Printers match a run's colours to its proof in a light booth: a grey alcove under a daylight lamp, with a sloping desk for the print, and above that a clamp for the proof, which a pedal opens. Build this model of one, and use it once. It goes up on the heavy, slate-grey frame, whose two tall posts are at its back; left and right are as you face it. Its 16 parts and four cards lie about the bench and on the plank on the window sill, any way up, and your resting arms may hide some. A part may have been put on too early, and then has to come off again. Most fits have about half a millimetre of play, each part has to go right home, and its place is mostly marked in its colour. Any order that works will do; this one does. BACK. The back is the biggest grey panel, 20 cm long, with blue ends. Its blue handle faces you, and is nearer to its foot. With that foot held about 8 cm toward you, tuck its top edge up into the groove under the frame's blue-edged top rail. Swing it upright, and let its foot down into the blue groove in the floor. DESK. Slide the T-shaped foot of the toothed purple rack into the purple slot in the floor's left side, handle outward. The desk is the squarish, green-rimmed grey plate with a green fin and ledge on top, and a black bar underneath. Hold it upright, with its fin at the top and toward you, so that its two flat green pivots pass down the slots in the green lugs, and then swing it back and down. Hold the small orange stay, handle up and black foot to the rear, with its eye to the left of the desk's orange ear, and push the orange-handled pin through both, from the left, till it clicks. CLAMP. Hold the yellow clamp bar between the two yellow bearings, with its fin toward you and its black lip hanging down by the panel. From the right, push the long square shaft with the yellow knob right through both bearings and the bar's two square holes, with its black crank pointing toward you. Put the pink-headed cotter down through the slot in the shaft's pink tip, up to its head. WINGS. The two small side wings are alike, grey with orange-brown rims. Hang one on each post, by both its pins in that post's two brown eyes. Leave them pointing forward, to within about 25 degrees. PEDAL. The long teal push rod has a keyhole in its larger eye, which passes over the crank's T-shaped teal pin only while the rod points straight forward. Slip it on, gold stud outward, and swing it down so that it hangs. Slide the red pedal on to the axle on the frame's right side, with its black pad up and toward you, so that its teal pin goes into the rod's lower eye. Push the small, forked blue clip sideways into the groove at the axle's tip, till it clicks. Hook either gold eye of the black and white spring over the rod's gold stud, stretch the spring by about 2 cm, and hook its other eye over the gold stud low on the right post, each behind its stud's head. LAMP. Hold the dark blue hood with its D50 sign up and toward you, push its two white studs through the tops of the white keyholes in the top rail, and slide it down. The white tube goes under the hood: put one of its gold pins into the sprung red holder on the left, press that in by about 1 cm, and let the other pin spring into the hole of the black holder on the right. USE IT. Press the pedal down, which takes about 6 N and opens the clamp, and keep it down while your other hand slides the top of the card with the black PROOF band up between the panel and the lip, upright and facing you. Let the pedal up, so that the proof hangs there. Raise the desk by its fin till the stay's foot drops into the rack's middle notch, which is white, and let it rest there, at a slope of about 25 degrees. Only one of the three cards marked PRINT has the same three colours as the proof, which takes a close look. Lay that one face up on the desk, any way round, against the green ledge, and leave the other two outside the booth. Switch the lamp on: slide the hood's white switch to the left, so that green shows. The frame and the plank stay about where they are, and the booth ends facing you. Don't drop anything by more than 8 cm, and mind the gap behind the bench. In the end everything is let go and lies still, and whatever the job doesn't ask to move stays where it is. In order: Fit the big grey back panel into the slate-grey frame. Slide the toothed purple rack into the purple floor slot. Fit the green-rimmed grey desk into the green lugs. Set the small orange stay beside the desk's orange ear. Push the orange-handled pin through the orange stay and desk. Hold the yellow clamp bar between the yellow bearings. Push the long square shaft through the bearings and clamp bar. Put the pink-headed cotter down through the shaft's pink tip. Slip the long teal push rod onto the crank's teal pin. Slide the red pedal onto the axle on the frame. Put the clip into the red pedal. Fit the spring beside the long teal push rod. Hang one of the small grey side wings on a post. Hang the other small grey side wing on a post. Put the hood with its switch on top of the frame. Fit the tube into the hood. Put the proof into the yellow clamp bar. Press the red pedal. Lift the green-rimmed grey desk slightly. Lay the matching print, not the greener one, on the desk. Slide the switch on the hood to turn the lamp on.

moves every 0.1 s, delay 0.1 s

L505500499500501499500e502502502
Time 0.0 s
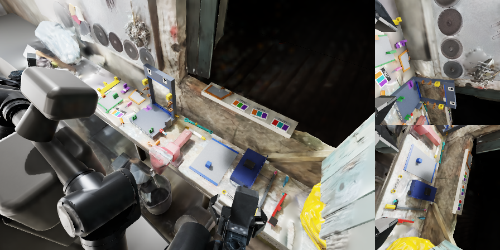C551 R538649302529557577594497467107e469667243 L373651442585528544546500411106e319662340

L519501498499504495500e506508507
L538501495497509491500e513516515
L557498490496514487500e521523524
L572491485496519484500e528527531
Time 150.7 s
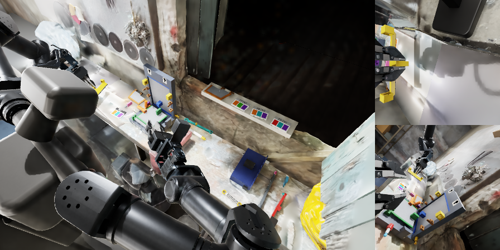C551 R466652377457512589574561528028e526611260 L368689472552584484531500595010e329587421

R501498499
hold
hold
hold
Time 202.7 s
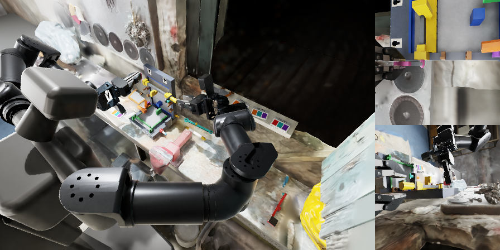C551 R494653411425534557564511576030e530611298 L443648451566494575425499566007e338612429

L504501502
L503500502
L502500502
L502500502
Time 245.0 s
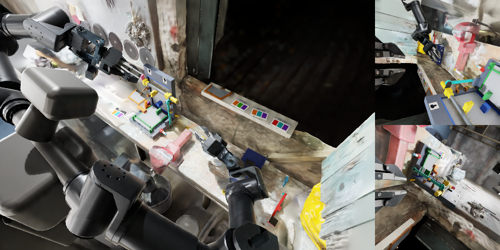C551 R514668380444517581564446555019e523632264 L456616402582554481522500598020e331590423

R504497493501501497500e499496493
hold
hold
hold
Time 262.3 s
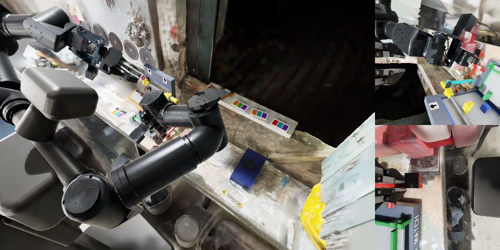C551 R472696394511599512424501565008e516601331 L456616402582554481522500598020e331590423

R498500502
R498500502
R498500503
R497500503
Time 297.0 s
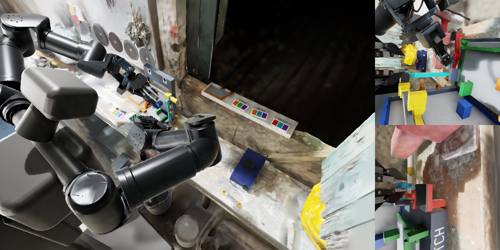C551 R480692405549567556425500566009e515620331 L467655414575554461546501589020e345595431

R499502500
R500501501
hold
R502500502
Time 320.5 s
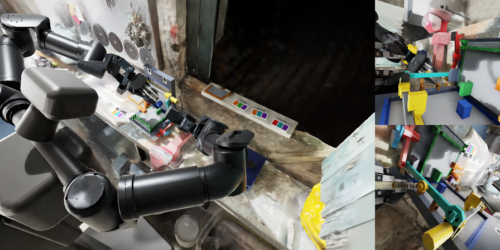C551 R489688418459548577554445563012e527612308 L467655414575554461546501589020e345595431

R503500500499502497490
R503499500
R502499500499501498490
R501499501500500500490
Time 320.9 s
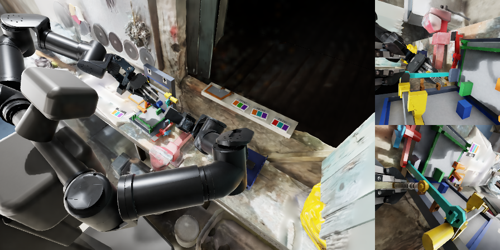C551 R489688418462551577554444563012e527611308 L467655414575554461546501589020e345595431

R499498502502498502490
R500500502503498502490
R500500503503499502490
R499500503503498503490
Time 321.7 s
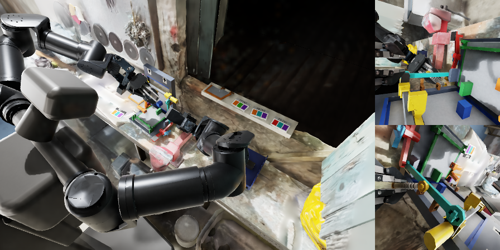C551 R489688418457547577553444564012e527613308 L467655414575554461546501589020e345595431

hold
hold
R501499499499502498490
R502499498497503496490
R501498498498502497490
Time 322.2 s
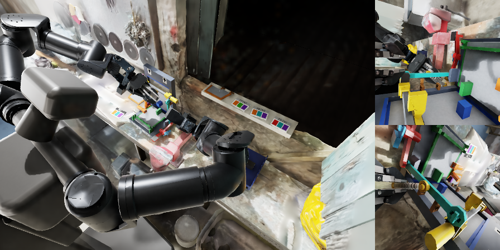C551 R489688418459549577554444563012e527613308 L467655414575554461546501589020e345595431

R500498499499501498490
hold
R499499501501500501490
R498499502502499502490
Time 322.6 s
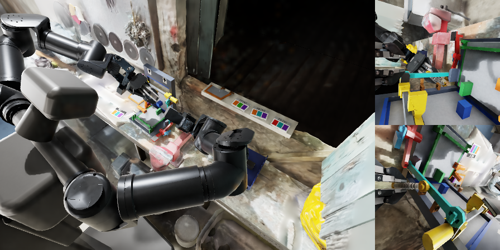C551 R489688417461551577553444564012e528611308 L467655414575554461546501589020e345595431

R498500502502499502490
R498500502502498503490
R498499502503497503490
R499500502502498502490
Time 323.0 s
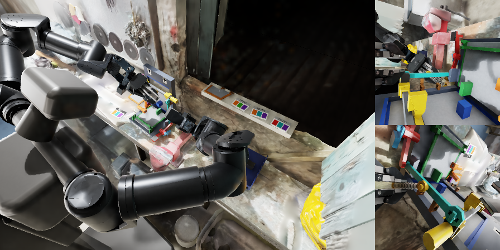C551 R488688418458547577554444563012e527613308 L467655414575554461546501589020e345595431

R499501502502498502490
R498500503502497503490
R498500502502498503490
hold
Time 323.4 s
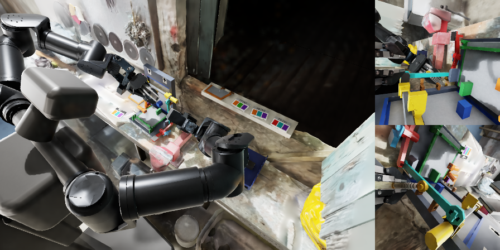C551 R488688418453543577553444564012e527615309 L467655414575554461546501589020e345595431

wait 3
R499498500
R499497500
R499497500500500500514
R499498500500500500514
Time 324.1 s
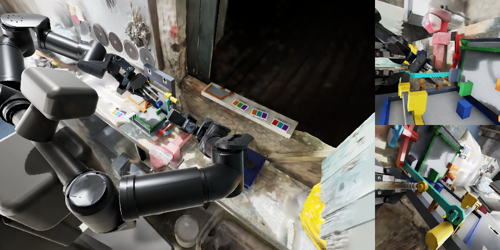C551 R488688419453542577554444563012e527616309 L467655414575554461546501589020e345595431

R499498500500500500512
R500498500
R500497500
R500498500
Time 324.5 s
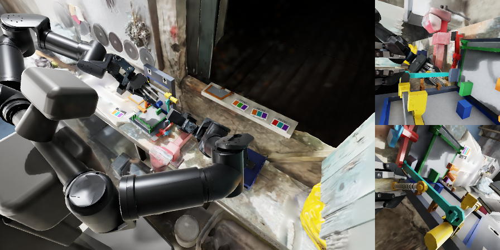C551 R488688419453543577553444563024e527616309 L467655414575554461546501589020e345595431

hold
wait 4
R506495491e503496490
R516486474e508489472
R520484470e509487467
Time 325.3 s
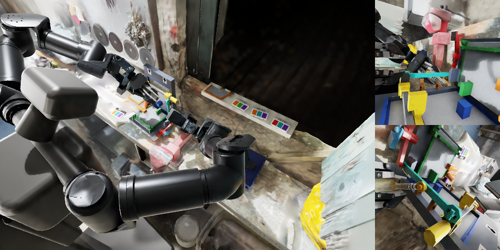C551 R489686416452543577553444564024e528615306 L467655414575554461546501589020e345595431

R513490484e504492481
R503496496
hold
hold
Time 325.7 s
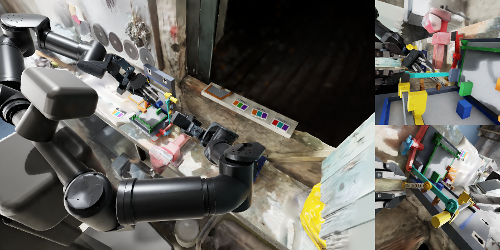C551 R493683410453543577554444563024e530612299 L467655414575554461546501589020e345595431

hold
R500501501500500500481
R500502502499501499481
R500503502498501498488
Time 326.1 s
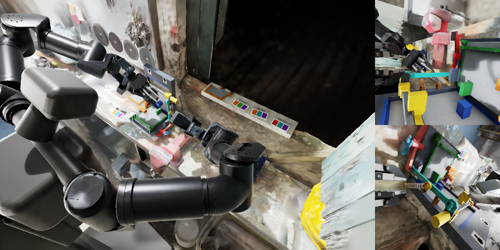C551 R493683410453543577554444563012e530612299 L467655414575554461546501589020e345595431

R499501502
R499501502499501499500
R500502502499502498500
R499502503
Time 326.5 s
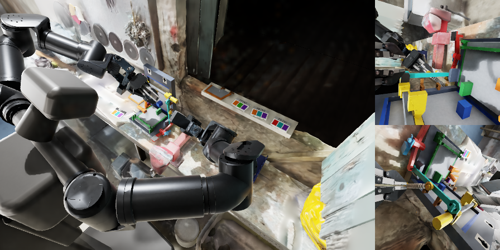C551 R493684410456545577554444563003e529611300 L467655414575554461546501589020e345595431

R499502503499501499500
R500502502498502499500
R500501502498502498500
R499501503
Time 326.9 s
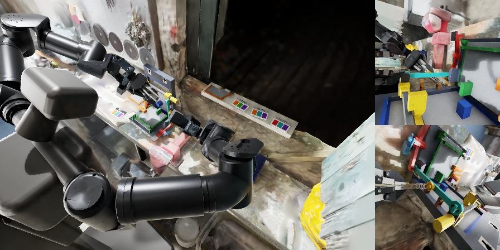C551 R493685411458548577554445563003e529610301 L467655414575554461546501589020e345595431

R499501503499501499500
R500502502499501498500
R500502502499501498500
R499502502
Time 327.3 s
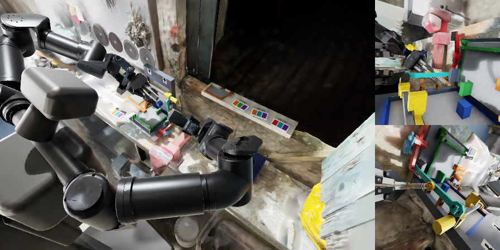C551 R493685412460550577554444564003e529609302 L467655414575554461546501589020e345595431

R499502503499502499500
R500502502
R499501502499501499500
R500502502499501498500
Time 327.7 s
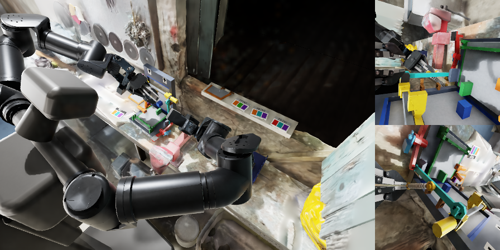C551 R493686412463551577554444563003e529609303 L467655414575554461546501589020e345595431

R499501503499501498500
R499501502498501498500
R499501502
R499501503499501499500
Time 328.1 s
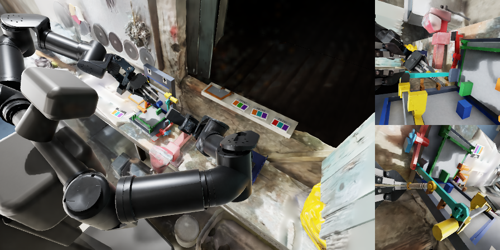C551 R493687413465554577554444564003e529608304 L467655414575554461546501589020e345595431

R500503502499502499500
R499502502499502498500
R499501502
R499501503499501499500
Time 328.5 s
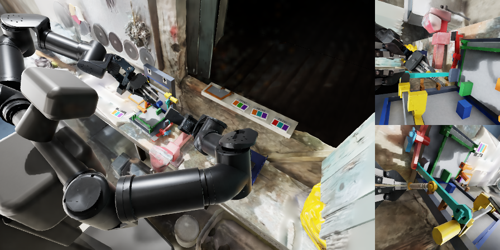C551 R493687414468556577554444563003e529607305 L467655414575554461546501589020e345595431

R500502503498501498500
R499501503
R498500503499501499500
R500502502499502499500
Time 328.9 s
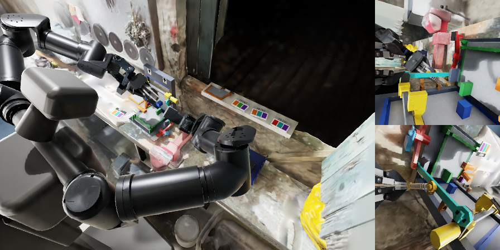C551 R493688414470558576554445564003e528606306 L467655414575554461546501589020e345595431

R499501503499501498500
R499500503499501498500
R498499503
R499500503500501499500
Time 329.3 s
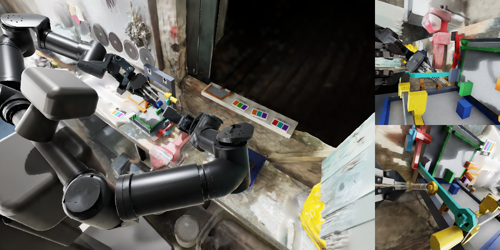C551 R493689415473560575554445564003e528606308 L467655414575554461546501589020e345595431

R500501503499502499500
R498501503499501499500
R498499504499501498500
R499500504
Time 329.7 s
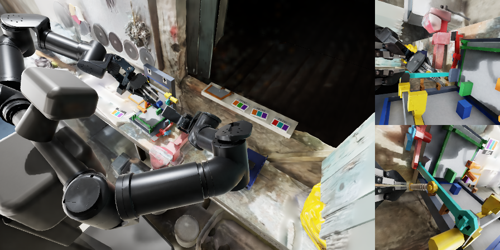C551 R493690415475562575554445564003e527606309 L467655414575554461546501589020e345595431

R498499504500501499500
R499501503499502499500
R499501503499501498500
R498500504499501498500
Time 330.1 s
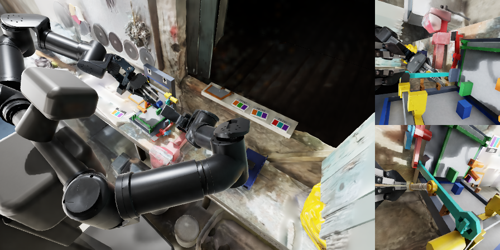C551 R493691416478563574554445563003e527605311 L467655414575554461546501589020e345595431

R499500504
R497499503
R498499503
R499499503
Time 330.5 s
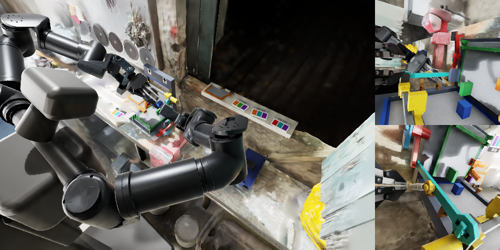C551 R493691417479564574554445564003e526605312 L467655414575554461546501589020e345595431

R498499503
R499499503
R498499503
R499500503
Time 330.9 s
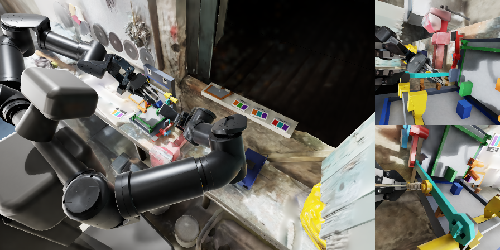C551 R492691417479564574554445564003e526605313 L467655414575554461546501589020e345595431

R498500503
R499500502
R498500502
R498500503
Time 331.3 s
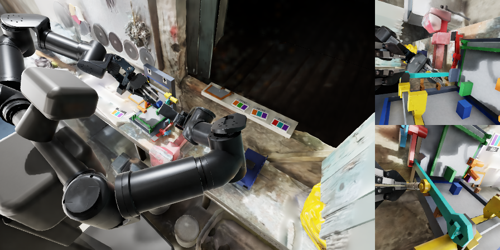C551 R492691418479564574554445564003e526605313 L467655414575554461546501589020e345595431

R497500503
R499500502
R499499502
R499499502
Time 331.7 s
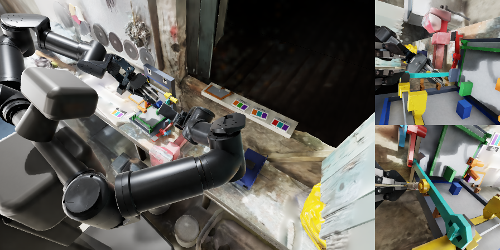C551 R491691418479564574554445563003e526605314 L467655414575554461546501589020e345595431

R499499502
R499499501
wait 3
R502499498
R505499496
R507500493
R508501493
R509500492501499501527
R509498492502498502527
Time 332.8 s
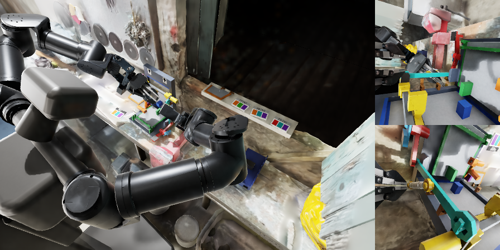C551 R493690417478563574554444563006e527605311 L467655414575554461546501589020e345595431

R512500490501498502519
R511501491501498502506
R510501492501499502500
R509501492501499502500
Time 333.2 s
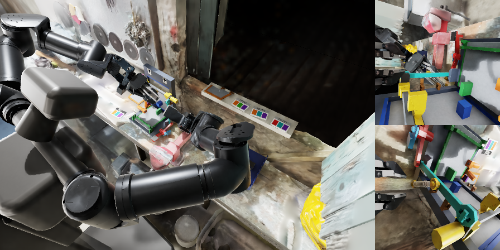C551 R495688415473560575553444564029e528605307 L467655414575554461546501589020e345595431

R508501492501499502500
R509502493501500502500
R508502493501499502500
R507502494
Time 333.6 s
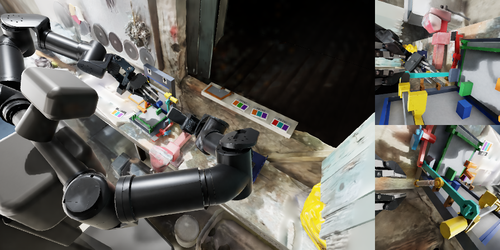C551 R497687413469557576553444563029e529606304 L467655414575554461546501589020e345595431

R507503494500500501500
R505502495
R506503494500500501500
R505502495501499501500
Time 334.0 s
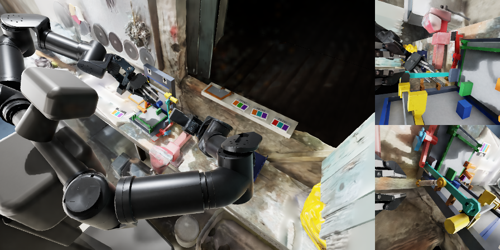C551 R498687412468555577554444563029e529607302 L467655414575554461546501589020e345595431

R506503495
R505503495499500501500
R504502495
R505502496500500501500
